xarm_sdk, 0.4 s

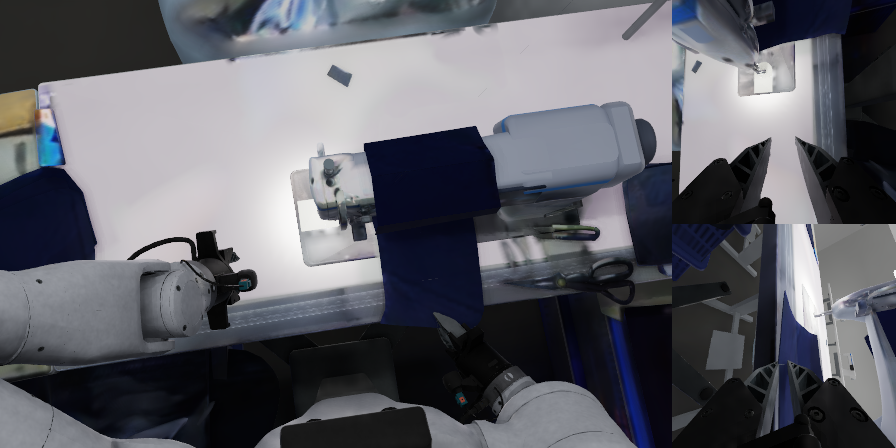R 147 -180 18, 77 45 -45, 51 -2 86, 7. L 268 148 156, 25 -26 -93, -97 0 -26, 28. Camera 148 3 1108, 18 -3 -98, -14 -99 0
right.set_servo_cartesian([146.9, -179.5, 18.2, 117.4, -14.0, 113.2])
right.set_gripper_position(75)
left.set_servo_cartesian([268.4, 148.1, 155.5, -164.4, -14.4, -94.2])
left.set_gripper_position(290)

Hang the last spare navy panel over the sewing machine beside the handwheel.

right.set_servo_cartesian([147.3, -181.2, 41.8, 114.0, -12.5, 113.9])
right.set_gripper_position(2)
left.set_servo_cartesian([268.3, 148.1, 155.5, -164.4, -14.5, -94.3])
left.set_gripper_position(300)
